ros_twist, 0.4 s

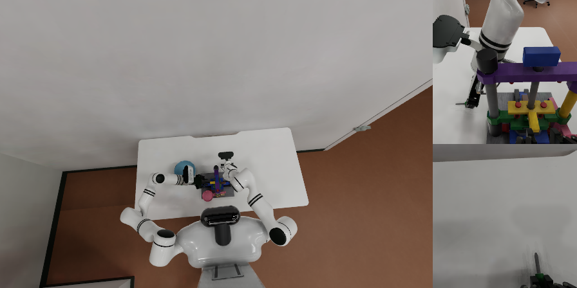R 432 -86 33, 37 -1 -93, 0 -100 1, 10. L 293 73 174, -1 -72 -69, -100 1 1, 25. Camera 74 11 1396, 36 -2 -93, -10 -100 -1

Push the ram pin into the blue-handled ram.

right_twist: {linear: {x: 0.009, y: 0.001, z: 0.040}, angular: {x: -0.03, y: 0.10, z: 0.45}}
right_gripper: {position: 0.000}
left_twist: {linear: {x: 0.000, y: 0.000, z: 0.000}, angular: {x: 0.00, y: 0.00, z: 0.00}}
left_gripper: {position: 0.026}
